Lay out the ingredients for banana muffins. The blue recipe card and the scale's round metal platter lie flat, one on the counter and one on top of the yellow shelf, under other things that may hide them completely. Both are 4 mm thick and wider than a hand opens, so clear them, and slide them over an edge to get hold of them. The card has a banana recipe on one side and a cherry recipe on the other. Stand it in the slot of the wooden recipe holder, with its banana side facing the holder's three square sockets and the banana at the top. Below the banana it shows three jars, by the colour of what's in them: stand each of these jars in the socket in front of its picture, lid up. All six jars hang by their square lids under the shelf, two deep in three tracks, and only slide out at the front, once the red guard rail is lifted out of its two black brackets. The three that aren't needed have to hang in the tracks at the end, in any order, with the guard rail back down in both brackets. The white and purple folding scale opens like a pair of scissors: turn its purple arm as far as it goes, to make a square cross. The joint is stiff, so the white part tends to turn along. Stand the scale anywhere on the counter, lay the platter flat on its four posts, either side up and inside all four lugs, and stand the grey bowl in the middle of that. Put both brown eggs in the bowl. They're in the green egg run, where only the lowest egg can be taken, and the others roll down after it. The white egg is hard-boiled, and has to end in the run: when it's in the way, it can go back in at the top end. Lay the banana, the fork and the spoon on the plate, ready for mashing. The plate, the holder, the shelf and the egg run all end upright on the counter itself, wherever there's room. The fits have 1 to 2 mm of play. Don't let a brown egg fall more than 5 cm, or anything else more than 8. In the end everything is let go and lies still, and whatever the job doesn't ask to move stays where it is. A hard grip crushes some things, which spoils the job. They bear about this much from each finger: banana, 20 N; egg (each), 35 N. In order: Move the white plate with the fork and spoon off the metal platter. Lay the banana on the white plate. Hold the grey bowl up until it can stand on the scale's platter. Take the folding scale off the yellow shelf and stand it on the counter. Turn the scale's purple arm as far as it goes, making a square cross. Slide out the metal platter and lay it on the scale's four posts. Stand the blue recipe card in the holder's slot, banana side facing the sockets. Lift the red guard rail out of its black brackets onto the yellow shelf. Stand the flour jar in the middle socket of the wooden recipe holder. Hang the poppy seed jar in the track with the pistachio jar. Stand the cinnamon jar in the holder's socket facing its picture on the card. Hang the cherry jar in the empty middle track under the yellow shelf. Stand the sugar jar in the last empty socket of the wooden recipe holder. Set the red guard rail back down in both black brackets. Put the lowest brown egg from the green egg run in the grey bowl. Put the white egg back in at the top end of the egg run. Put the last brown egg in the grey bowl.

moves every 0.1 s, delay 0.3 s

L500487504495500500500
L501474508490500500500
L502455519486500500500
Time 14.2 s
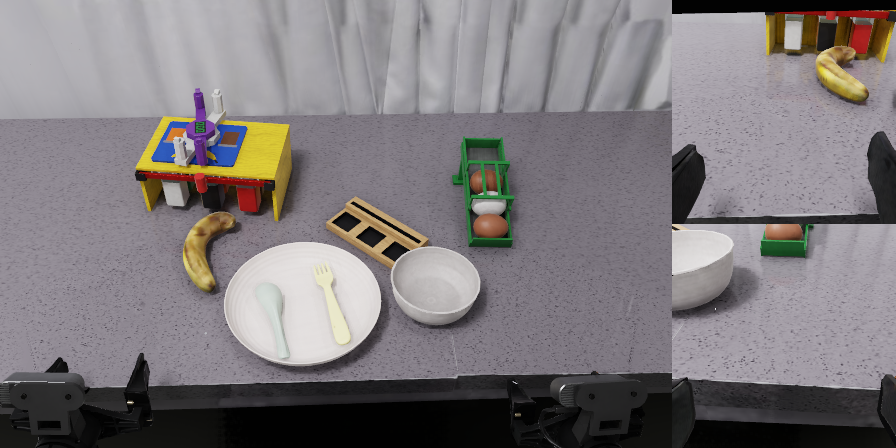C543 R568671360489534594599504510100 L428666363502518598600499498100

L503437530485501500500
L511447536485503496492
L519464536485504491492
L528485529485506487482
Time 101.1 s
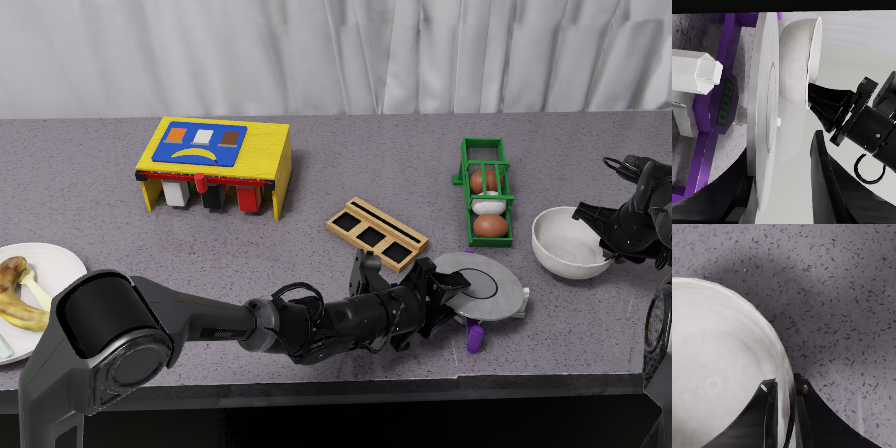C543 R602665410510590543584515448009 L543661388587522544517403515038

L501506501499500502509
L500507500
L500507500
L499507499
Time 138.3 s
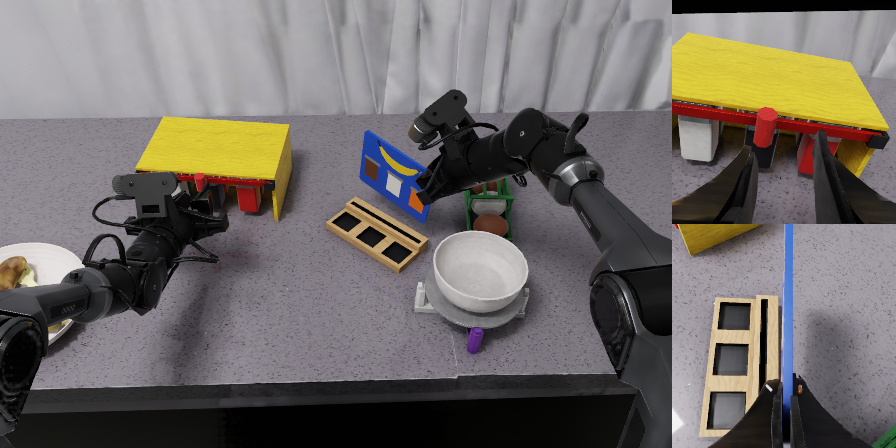C543 R532647429452572550567494574004 L449653429515521596598487487037

R497500497498499503497 L493496507507497503500
R498500498 L493497507507497504500
L493498507507497504500
L494496505506498502500
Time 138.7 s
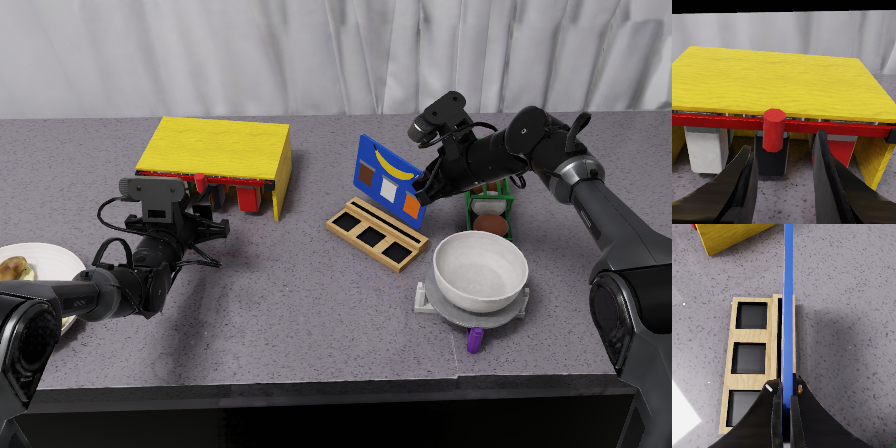C543 R530647428448572546567500575004 L448655431514518597599495487037

L494493504505498500500
L495491503505498499500
L496491502505498499500
L497490502505498498500
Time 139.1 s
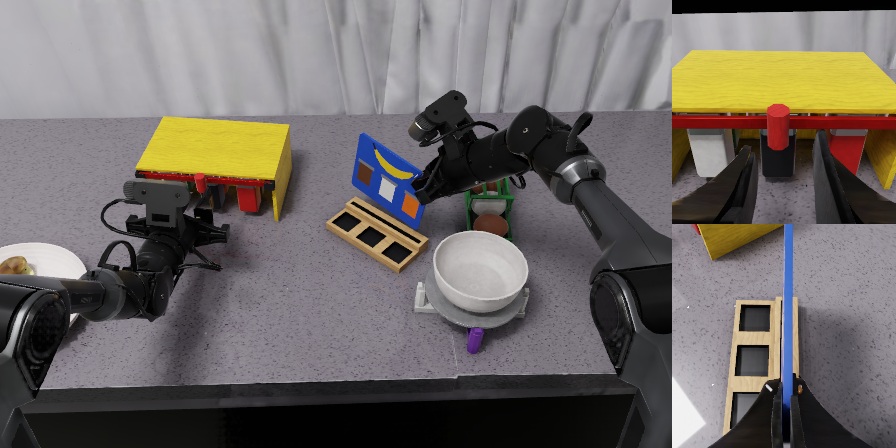C543 R530646428448572546566501575004 L447657432513517598599501487037

L497491502504498498500
L497493502503498498500
L498495501
L499496501
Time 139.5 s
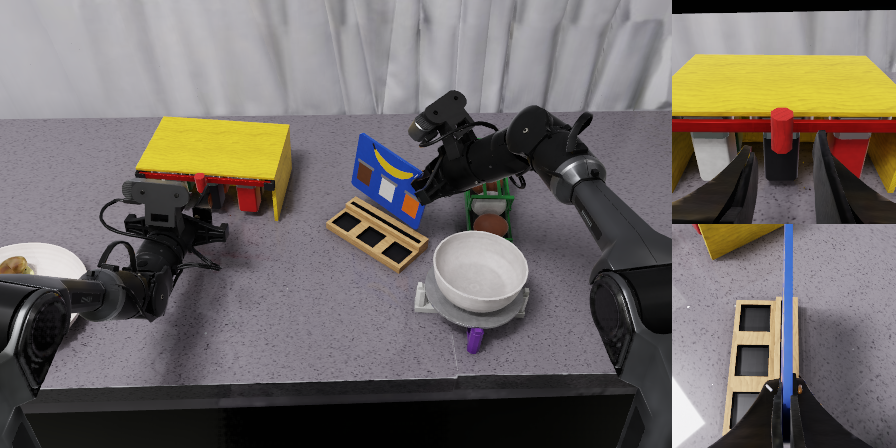C543 R530646428448572546566501575004 L447656432512515598599501487037

L500498501
hold
hold
hold
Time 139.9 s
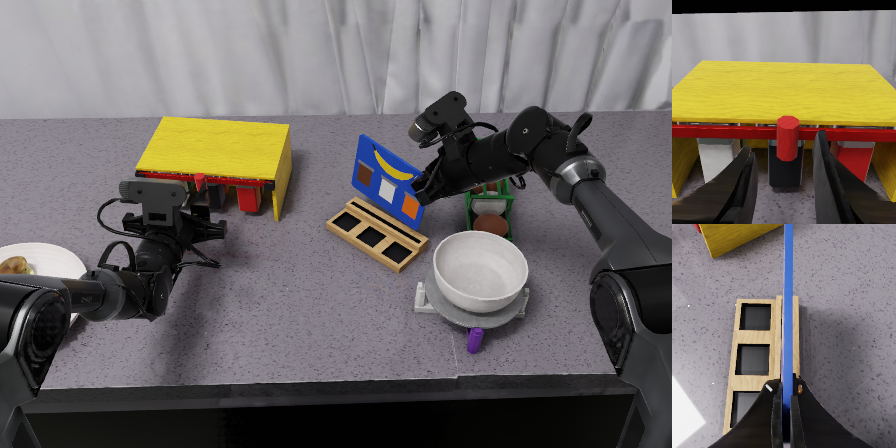C543 R530647427448572545566501575004 L446655432511513599599500489037

hold
R500502501
R500505502499500499497
R501508502498500499497
R501510503
R501510503497501499497
R501510503
R501507503
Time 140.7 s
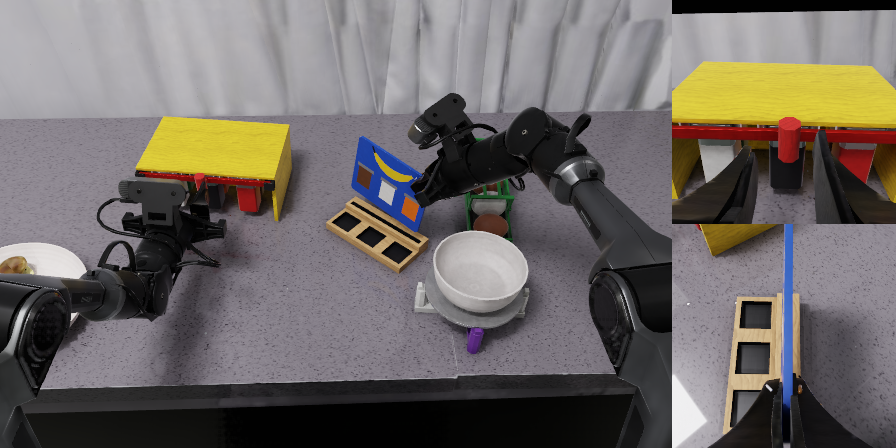C543 R530648428448573545566501575004 L446655433511513599599500489037

R501504502
R501504502
R501505502499500499497
R500506502
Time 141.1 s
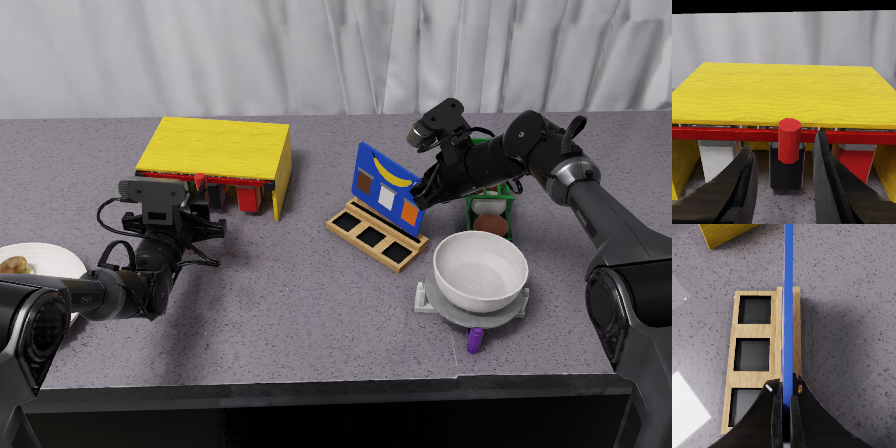C543 R530650428448574543566503575004 L446655433511513599599500489037

R500507502498500499497
R500507502
R499506501
R499505500
R499505500500500498497
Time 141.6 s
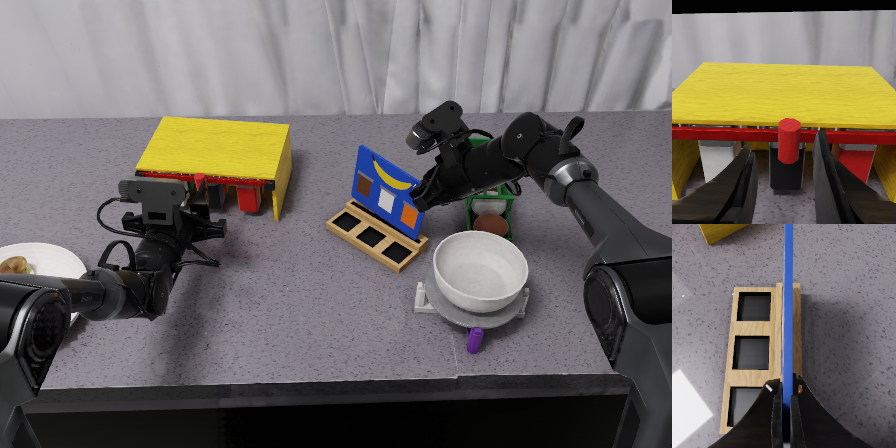C543 R530652428448575542566504575004 L446655433511513599599500489037

R499505499500500497497
R499505498500500496497
R500505499500500496497
R500503499501500497497
